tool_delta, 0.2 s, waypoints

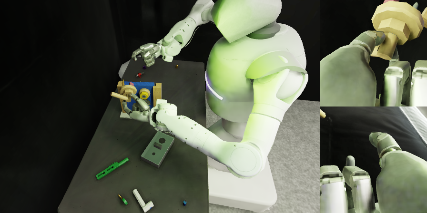R -92 473 783, -26 -8 -96, 87 -46 -20, 44, tips -55 -63 201, -51 -116 200, -29 -73 101, -9 -76 96, 11 -84 87. L -147 578 627, -49 -34 80, -52 85 5, 17, tips -42 84 193, -44 112 194, -23 80 98, -2 81 92, 15 86 84. Camera 826, 0 72 70, 100 0 0

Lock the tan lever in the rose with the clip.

R497503495499505490502t500499500i500501500 L509518488493505493483t499499501i500499500m500500500
